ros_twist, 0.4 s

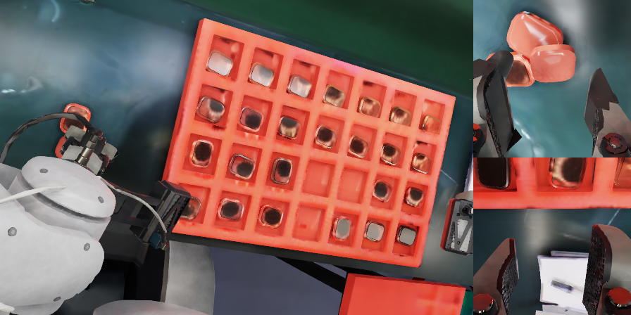R 251 -398 123, 0 0 -100, 100 1 0, 39. L 210 161 57, 17 -20 -97, -95 23 -22, 40. Camera 254 252 709, 1 -41 -91, 22 -89 40

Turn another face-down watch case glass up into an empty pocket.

right_twist: {linear: {x: 0.000, y: 0.000, z: 0.000}, angular: {x: 0.00, y: 0.00, z: 0.00}}
right_gripper: {position: 0.039}
left_twist: {linear: {x: 0.001, y: 0.004, z: -0.004}, angular: {x: -0.02, y: -0.02, z: 0.02}}
left_gripper: {position: 0.035}
